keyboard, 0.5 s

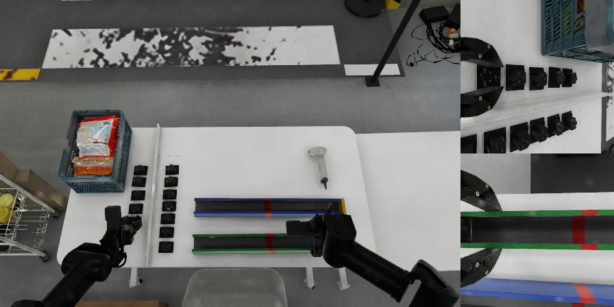R 284 1316 291, 0 100 0, -1 0 100, 62. L -395 1334 384, -1 79 62, 100 0 1, 34. Camera 1362, -1 90 45, 100 1 0

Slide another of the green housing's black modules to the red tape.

R> d36 r23 z10 L> d18 r46 s5 e4 z60
